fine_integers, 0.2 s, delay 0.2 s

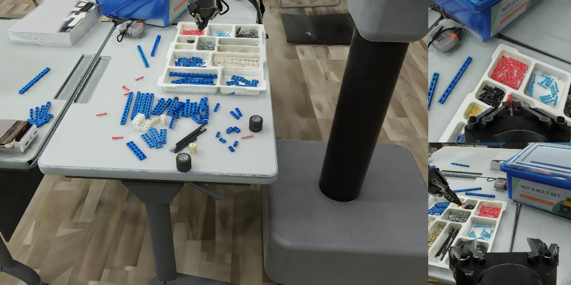R 290 -334 122, 78 19 -60, 23 -97 -1, 88. L 440 -172 63, 19 -49 -85, -90 -43 5, 3. Camera 326 934 568, 5 -77 -64, -100 -7 0
28995,-33427,12184,-26918,-3123,-13455,8780,44036,-17172,6329,23315,-14494,6184,291

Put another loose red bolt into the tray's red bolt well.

28995,-33427,12185,-26918,-3123,-13455,8780,45540,-21330,5445,22313,-15399,6515,0
